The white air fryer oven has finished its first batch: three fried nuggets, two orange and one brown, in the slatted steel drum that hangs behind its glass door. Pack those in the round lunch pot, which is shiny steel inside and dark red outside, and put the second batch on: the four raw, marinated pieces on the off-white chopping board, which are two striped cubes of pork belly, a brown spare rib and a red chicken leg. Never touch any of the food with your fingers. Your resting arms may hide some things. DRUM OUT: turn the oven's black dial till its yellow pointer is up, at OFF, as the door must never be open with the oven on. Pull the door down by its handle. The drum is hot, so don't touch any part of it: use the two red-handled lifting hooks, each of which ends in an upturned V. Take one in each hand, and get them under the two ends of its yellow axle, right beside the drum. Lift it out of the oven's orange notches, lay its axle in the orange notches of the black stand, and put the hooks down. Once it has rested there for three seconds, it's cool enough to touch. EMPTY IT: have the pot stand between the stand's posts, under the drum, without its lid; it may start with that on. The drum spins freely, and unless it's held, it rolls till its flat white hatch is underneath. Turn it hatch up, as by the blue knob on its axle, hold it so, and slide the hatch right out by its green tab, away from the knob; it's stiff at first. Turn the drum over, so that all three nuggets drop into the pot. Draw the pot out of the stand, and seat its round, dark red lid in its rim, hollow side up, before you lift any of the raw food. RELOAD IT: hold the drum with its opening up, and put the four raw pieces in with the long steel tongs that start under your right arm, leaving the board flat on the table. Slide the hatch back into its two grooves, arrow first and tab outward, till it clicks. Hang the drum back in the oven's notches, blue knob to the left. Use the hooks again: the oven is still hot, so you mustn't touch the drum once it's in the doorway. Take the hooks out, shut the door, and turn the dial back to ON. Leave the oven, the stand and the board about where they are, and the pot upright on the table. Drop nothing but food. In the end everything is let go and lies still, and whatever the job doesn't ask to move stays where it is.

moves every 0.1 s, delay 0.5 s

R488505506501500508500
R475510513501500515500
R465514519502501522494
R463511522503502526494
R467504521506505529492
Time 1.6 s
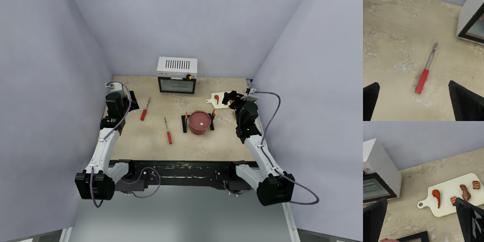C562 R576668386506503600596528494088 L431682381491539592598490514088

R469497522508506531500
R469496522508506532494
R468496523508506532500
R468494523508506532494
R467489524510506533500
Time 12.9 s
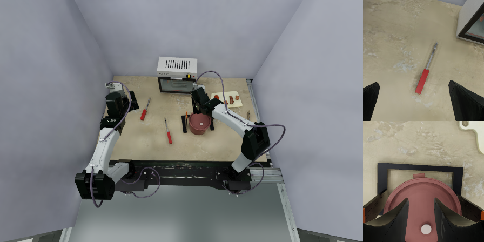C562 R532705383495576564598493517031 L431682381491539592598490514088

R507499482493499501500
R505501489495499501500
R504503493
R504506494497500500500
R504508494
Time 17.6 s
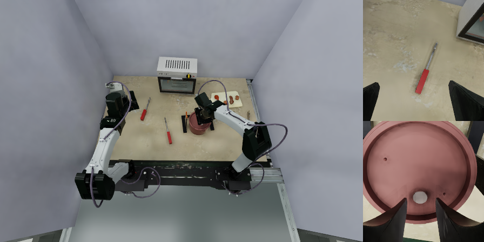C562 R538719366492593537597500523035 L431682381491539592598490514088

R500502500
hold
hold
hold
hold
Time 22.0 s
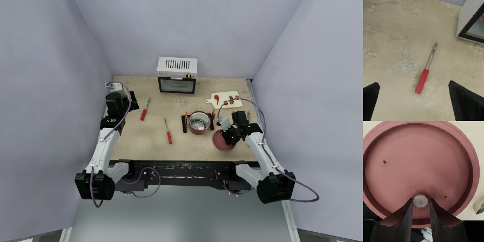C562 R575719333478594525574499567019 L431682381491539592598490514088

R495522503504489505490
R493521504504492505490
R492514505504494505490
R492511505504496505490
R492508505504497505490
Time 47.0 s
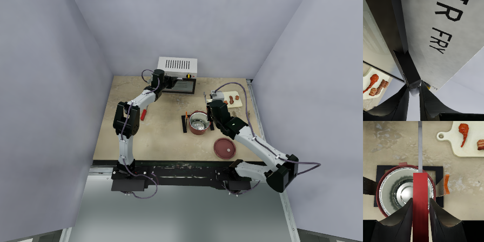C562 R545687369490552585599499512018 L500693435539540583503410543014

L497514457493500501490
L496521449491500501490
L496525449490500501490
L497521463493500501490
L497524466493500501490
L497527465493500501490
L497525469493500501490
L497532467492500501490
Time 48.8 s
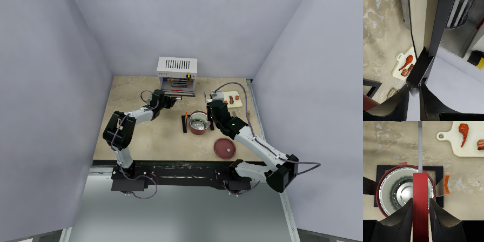C562 R545687369490552585599499512018 L498710405539552576504417555014

L498536492496500500490
L498526495
L498520497
L498516499501500500490
L498516499
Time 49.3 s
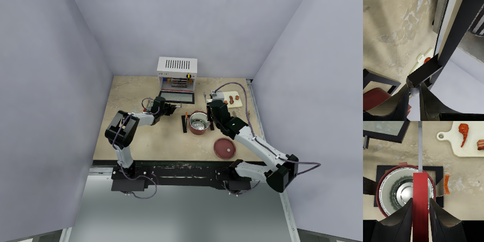C562 R545687369490552585599499512018 L497723399539560570505423563014

L498515499500500500490
L497513500
L497511500
L497511500501500500490
L498511499
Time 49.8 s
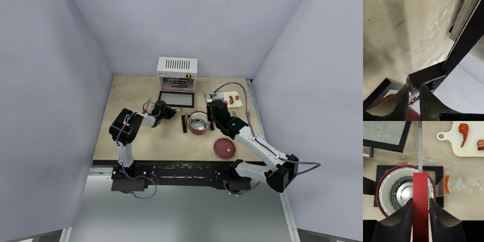C562 R545687369490552585599499512018 L497733397538563567505426567014

L498509499
L498506499
L498504499
L498503499
L498502499
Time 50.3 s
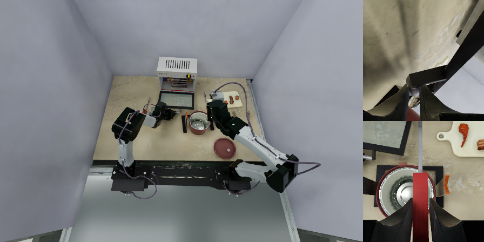C562 R545687369490552585599499512018 L497737397538564566505427568014

L497502499
L497502499
L497503499
L498502499
L498502499
L498502499
L498502499
L498502499
L498502499
L499502499
L499502499
L499502498
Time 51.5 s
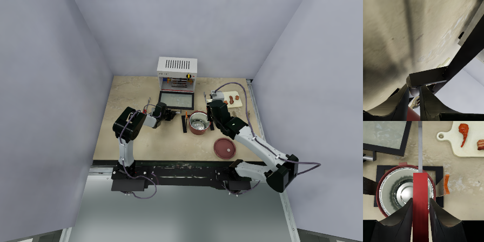C562 R545687369490552585599499512018 L497738397538564566505427568014

L499502498
L499502499
L499502499
L499502498
L499502498
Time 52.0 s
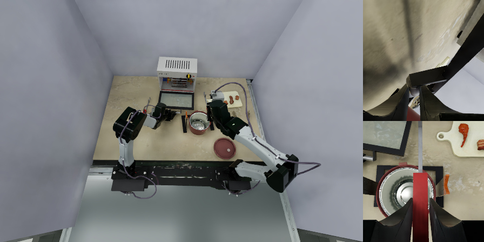C562 R545687369490552585599499512018 L497738397539563568505425566014

L499502498
L499502498
L499502498
L499502498
L499502498498500501515
L499502499498500501515
L499503499498500501514
L499502499
L499502499
L499502499
L499502499
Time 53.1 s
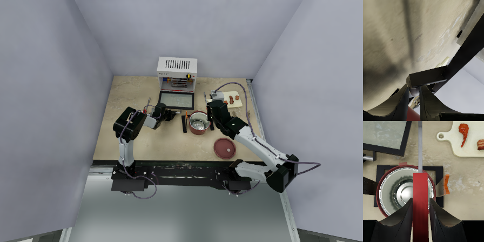C562 R545687369490552585599499512018 L497738397539563568505425566020

L493494489
L487486480
L478478475501502505500
L472470476504504509500
L470476484506507515500
L470483491508509519500
L471490494508511522500
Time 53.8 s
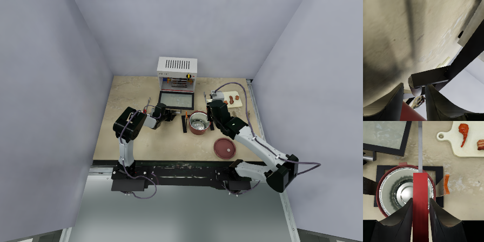C562 R545687369490552585599499512018 L496739396538563567505426567028

L470495493508512523500
L470494492508512523500
L471491493510513523500
L472490494510513523500
L472490495510513524500
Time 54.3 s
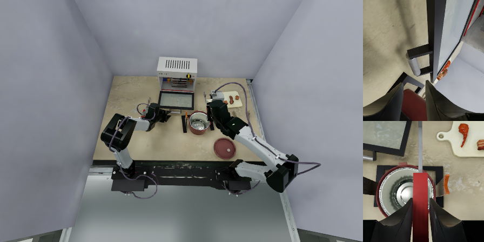C562 R545687369490552585599499512018 L487730390535563569518423561029

L471491495510513524500
L470492494510513524500
L470493494510513523500
L471494494511513523500
L472494495511513523500
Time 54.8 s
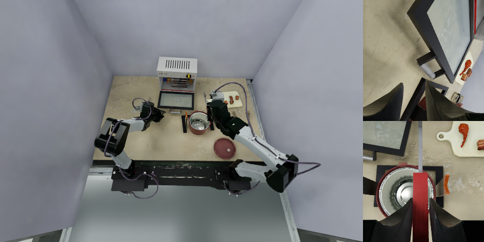C562 R545687369490552585599499512018 L477729389529564572546425548029

L472494496511513523500
L472491498512513523507
L472490499513513522507
L474490499513514522508
L475490501514514522500
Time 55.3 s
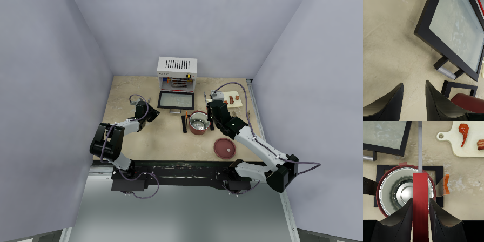C562 R545687369490552585599499512018 L466728387523562575571436531029

L476489502515515522505
L476489503515515522500
L475488503515515521506
L476487504516515521500
L476487504516515521506
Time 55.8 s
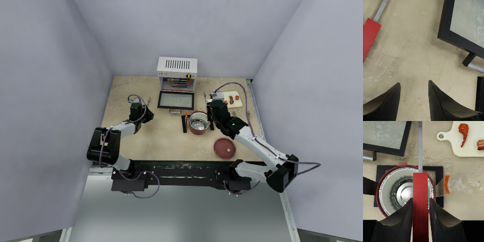C562 R545687369490552585599499512018 L455729385518560578589456514037

L479487504516514520500
L486485505514512516500
L493486510512509511500
L499487514510507507500
L500490516508505504500
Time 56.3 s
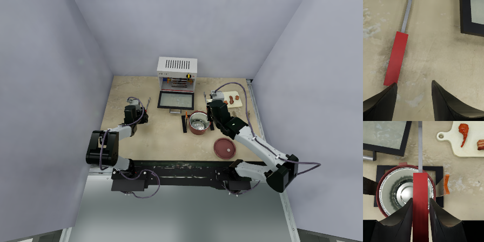C562 R545687369490552585599499512018 L444731384516556581598479495045

L500494516506504503500
L500496516505503502500
L500492518506502501500
L500489521507502501500
L500486520508502500500
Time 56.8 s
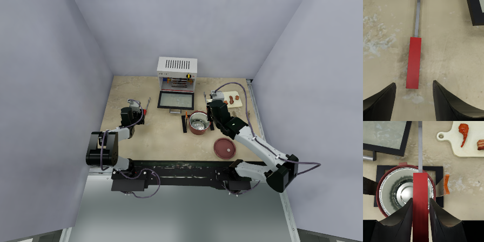C562 R545687369490552585599499512018 L439730385516551585598497483047

L500483519508501500500
L500482517508501499500
L500482516507501499500
L501483515506501499500
L501484514506501499500
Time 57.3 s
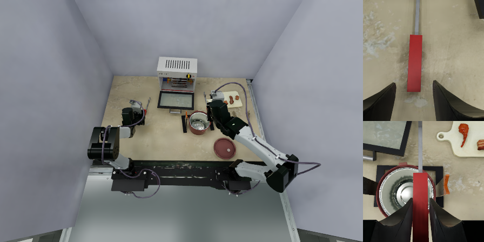C562 R545687369490552585599499512018 L439734386517553583598500480047

L501484514506501499500
L501485513506501499500
L501485513506500498500
L501485513505500498500
L501485513505500498500
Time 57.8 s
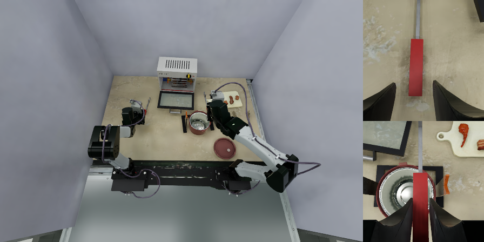C562 R545687369490552585599499512018 L438734387517551584598501479047

L501486512505500498500
L501486512505500498500
L501486512505500498500
L501486512505500498500
L501486512505500498500
L501486512505500498500
L501489509504500499500
L500495505
L500499501
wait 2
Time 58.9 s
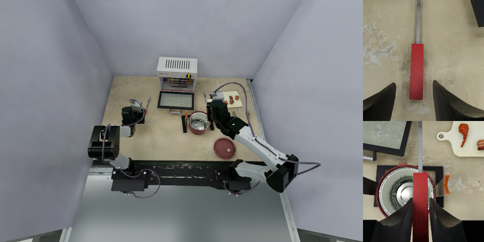C562 R545687369490552585599499512018 L439732389517549585598502479047

L503508504
L504515506
L505515506500501499500
L504513506
L504506507
L504506507
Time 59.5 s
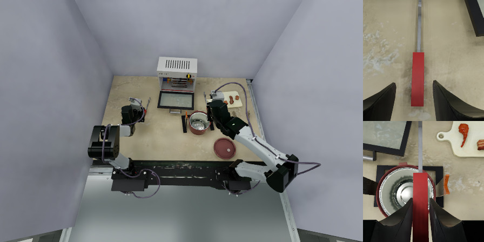C562 R545687369490552585599499512018 L439730391518546587598502479047

L504505505
L504503505
L504503505
L504505505
L504507504
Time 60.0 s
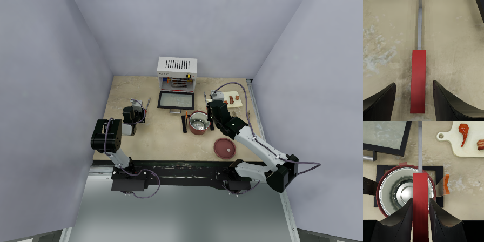C562 R545687369490552585599499512018 L439737392518548586598501479047

L505505504
L505501503
L504499503
L504499501
L504499501
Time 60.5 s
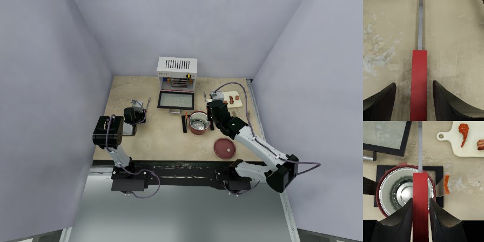C562 R545687369490552585599499512018 L439740393518547586598501479047

L504500500
L504500500
L504500500
L504500500
L504500500
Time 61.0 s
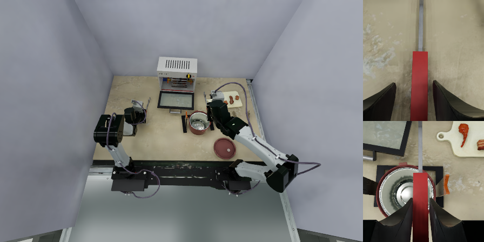C562 R545687369490552585599499512018 L439741394518546587598501479047

L505500500
L504500500
L504500500
L504500500
L504500500
L505500500
L504500500
L503500500
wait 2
L501500500500500500460
L501500500500500500460
L501500500500500500466
L501500500499500500483
L501500500499499500483
L501500500500499500483
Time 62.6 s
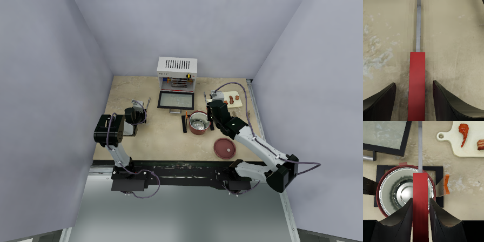C562 R545687369490552585599499512018 L439741394518546587598501479041

R493509511499499500490 L500491500
R487517522498499499490 L499481500
R481525531497499499490 L498472500
R477528536497498500490 L505464501499499500490
R476523537498498502490 L512459503
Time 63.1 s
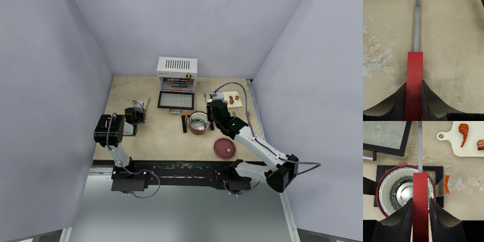C562 R545687369490552585599499512018 L440741394519546587598501479018

R475517538500498503490 L518461503
R474515540501498503490 L525469501497498501490
R474517539501498503490 L529474500496497501490
R476520539500498502490 L531475501495497502490
R479520537 L531474501496496502490
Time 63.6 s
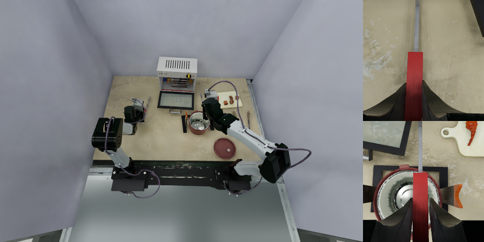C562 R541697376492557582599496513018 L441735394519547586598500478018

R481518535499499502490 L529472502497495502490
R484517533 L528470503497494501490
R486516532499500501490 L526474507497494502490
R489516530 L522479510497494502490
R492515526499500500490 L517487511497494502490
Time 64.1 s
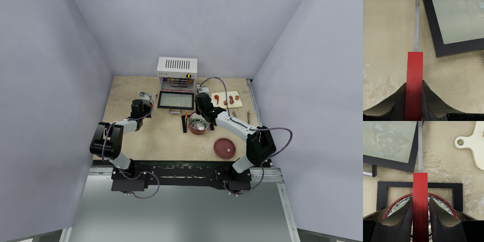C562 R533707389491560580599497513018 L456725395524550584596499473018

R495511519 L509499508496494503490
R497506512 L501508507495494504490
R497502507 L496509509496494504490
R498500506 L495506512498495503490
R498501505 L495502512499496502490
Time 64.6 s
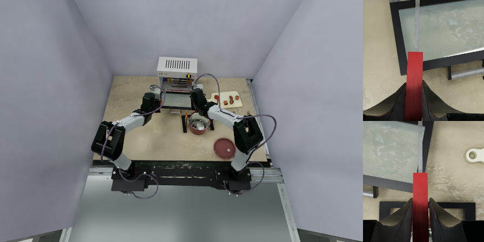C562 R528714401492561579599497512018 L471715399524551582596499473018

R498501505 L496500511500496502490
R499502505 L496499511500496502490
R499502504 L496499511500496502490
R499502504 L495500510500496502490
R499502505 L494498508501496502490
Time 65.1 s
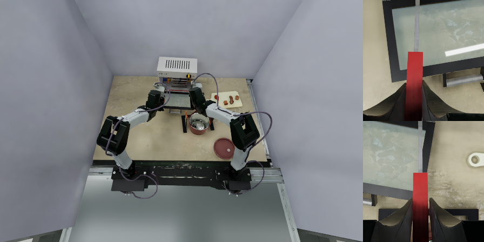C562 R527716403493562578599497512018 L474719401521557580597500475018

R499502504 L494497505501497502490
R499502504 L493495504501497502490
R499502504 L493494504501497501490
R499502504 L493494504501497501490
R499503504 L494494504502497501490
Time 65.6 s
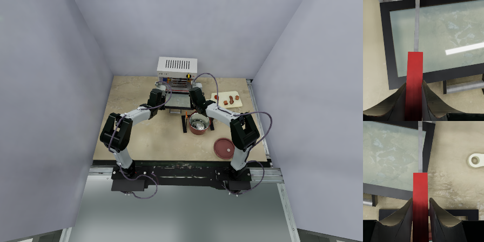C562 R527716403493562578599497512018 L475720404520558579597500476018

R499502504 L494494504502497501490
R499502503 L494494504502497501490
R499501502 L494494504502497501490
R499500502 L494494504502497501490
R499500502 L495494504502497501490
R499500502 L496494503
R499500502 L497495503
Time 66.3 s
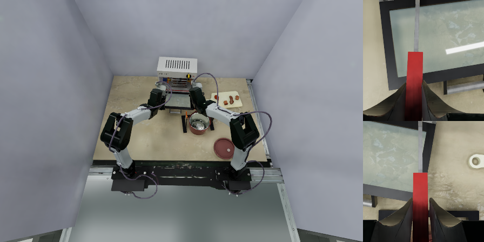C562 R527716404492562578599497512018 L475721404520559579597500476018

R499500502 L498495502
R499501502 L498495502
R499502501 L498495502
R500502501 L498496502
L499495502
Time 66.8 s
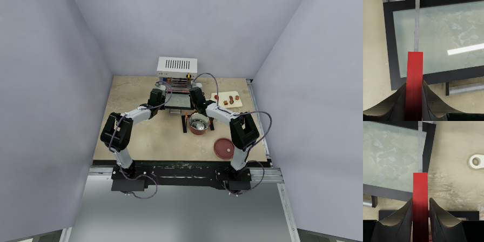C562 R527716404492562578599497512018 L474721405518558579597501478018

L499496502
L498496502
L498495502
L499496502
L499496502
L499496502
L499496502
L499495502
L499496502
L499496502
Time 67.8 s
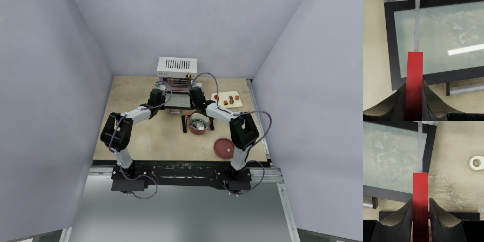C562 R527716405492561578599498513018 L474721405517558579598501478018

L499497501
L499497501
L499497501
L499497501
L499497501
L499497501
L499497501
L499497501
L499497501
L499497501
L500497501
L500497500
L501497500
L501498500
L501498500
L501498500
L500498500
hold
L501498500
L501498500
hold
L501498500
L500498500
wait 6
R498503508 L502501508
R496506516500502500490 L504503516
R494508524 L506506524
R493504530 L507515526
R492497531503503502490 L507526524496500502490
R492493530503502502490 L507528520496500502490
R492492523503502502490 L505524514496500502490
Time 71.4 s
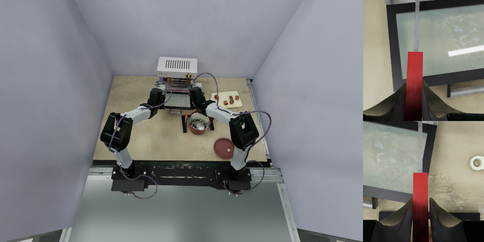C562 R527717405492562578599497513018 L474719406517557580598501479018

R494492519503502502490 L504519512497500501490
R496493516502502502490 L504516511
R496493516502502502490 L503515512
R497492514502501501490 L502517508
R498492512502501501490 L502516508
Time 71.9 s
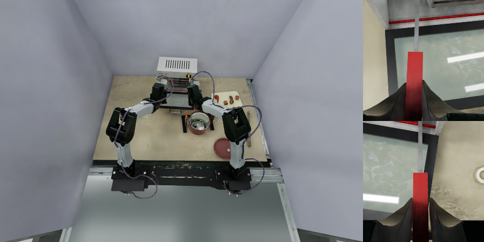C562 R525723414494563578599497510018 L477719416517555582598501480018

R497492511 L502516507498500501490
R496491513502501502490 L502516508
R496491514502501502490 L502517508
R498491511 L501518506
R498492507 L500519504497500502490
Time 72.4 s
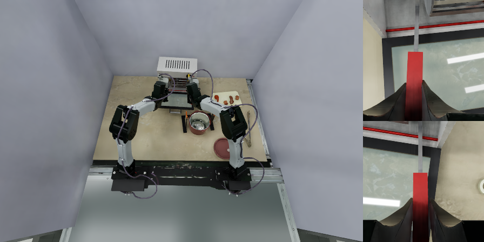C562 R524723419494562578600497509018 L479720420517554582598500480018

R498492504 L499520500497500502490
R498492503 L499520500497500502490
R498492504 L499519500497500502490
R498492503 L499519500497500502490
R498492503 L499519500497500502490
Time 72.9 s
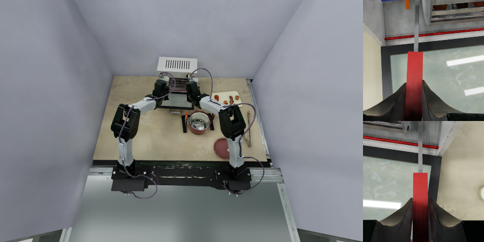C562 R523723422495561579600498508018 L480719423517553583598500480018

R498492503 L499519500497500502490
R497492503 L499519500497500502490
R498492503 L499518499497500501490
R498493503 L499511499
R498494502 L500503500
R498495502
R498495502
R498495502
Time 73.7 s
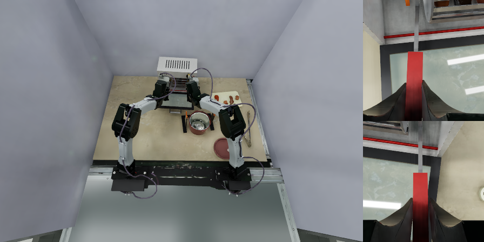C562 R523723422495560580600498508018 L480722423516555582598501480018

R499495502
R499495502
R499496501
R499496501
R499496501
R499496501
R499496501
R499496501
R499497501
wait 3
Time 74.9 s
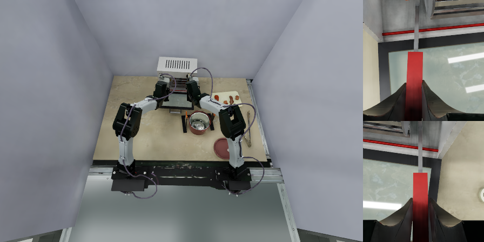C562 R523722423494560580600499508018 L480723424516555582598501480018

hold
R499495500501501500490 L501495499501500500490
R499488500503500501490 L502489498502501499490
R498483500504500502490 L503483498503501499490
R499478500504501502490 L504478498504501498490
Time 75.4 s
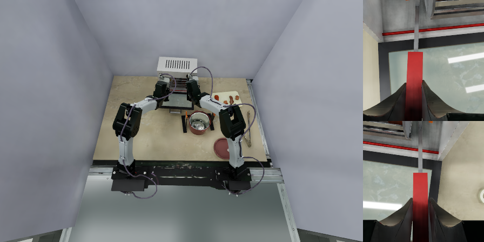C562 R523721423494560580600499508018 L480723424516555582598501480018

R498475500505500503490 L505475497505501498490
R498471500506500503490 L505471497505501498490
R498466500507500504490 L506467497506502498490
R498460499508500504490 L505464497507501497490
R499453499509500505490 L505461496507501497490
R499449499510500505490 L505459496508501497490
R499457498508500505490 L504465496507501497490
R499466498506500504490 L504469497506501498490
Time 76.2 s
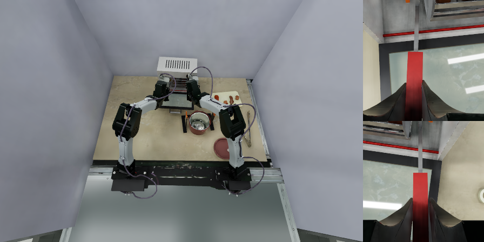C562 R523721423494560580600499508018 L480722424516554582598501480018

R498472499506501503490 L504473497506501498490
R498471501507501503490 L504474497506501498490
R498471501507501503490 L505473498506501498490
R498471501507501503490 L505473499506501497490
R498471501507501503490 L505473499506501497490
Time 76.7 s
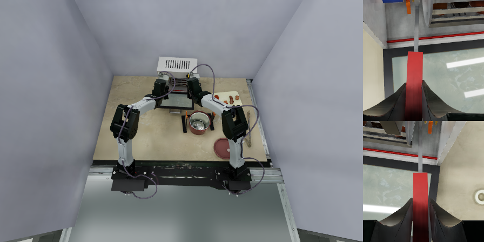C562 R523714423493557582600501508018 L480716424517552584598500480018

R498471501507501503490 L505473499507501497490
R498471501507501503490 L505472499507501498490
R499474501506501503490 L505472499507501498490
R499481502505501503490 L505472499507501497490
R499491502504501502490 L505473499507501497490
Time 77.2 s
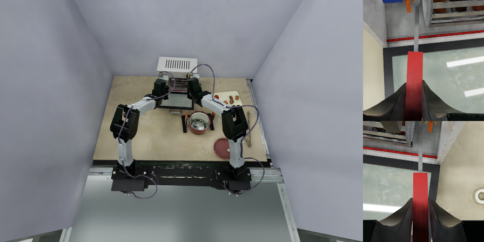C562 R523714423493557582600501509018 L480717423517552583598500480018

R500496503503501501490 L505473499506501497490
R500496503503501501490 L505474499506501498490
R500496502 L505474499506501498490
R500496502 L505474499507501498490
R500496503503501501490 L505474499506501497490
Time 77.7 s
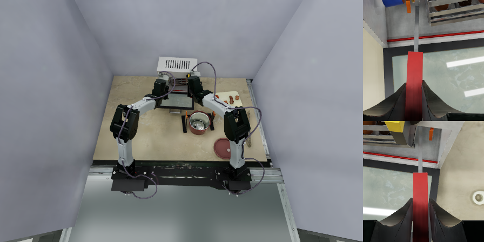C562 R522708422491554584600502509018 L480716423517552584598500480018

R500496503 L505474499506501498490
R500496503 L505474499506501498490
R500496502 L505474499506501498490
R500496502503501501490 L505474499506501497490
R500496502 L505474499506501497490
R500496502 L505475499506501498490
R499496502 L504478499506501498490
R499497502 L505480499505501498490
R499497502 L505480499505501498490
R499498501 L505480499505501498490
L505480499505501498490
